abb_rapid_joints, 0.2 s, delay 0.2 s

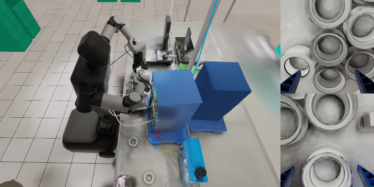R joints -81 -19 77 -83 106 -66 82, 320 114 35, 0 27 -96, 100 0 0, 89. L joints -79 96 -95 -121 -92 -60 -88, 284 343 89, 0 0 -100, -70 -71 0, 76. Camera 320 -664 1143, -1 57 -82, 100 2 0
T_ROB_R: MoveAbsJ [-80.9,-19.1,77.4,-83.1,105.5,-66.1,81.9], vmax, fine, tool0;
T_ROB_R: g_MoveTo 89.0;
T_ROB_L: MoveAbsJ [-79.4,96.1,-94.6,-120.8,-92.3,-60.3,-88.5], vmax, fine, tool0;
T_ROB_L: g_MoveTo 75.9;

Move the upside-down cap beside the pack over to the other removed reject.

T_ROB_R: MoveAbsJ [-83.5,-22.4,75.7,-93.8,105.3,-69.9,89.8], vmax, fine, tool0;
T_ROB_R: g_MoveTo 89.8;
T_ROB_L: g_MoveTo 75.6;
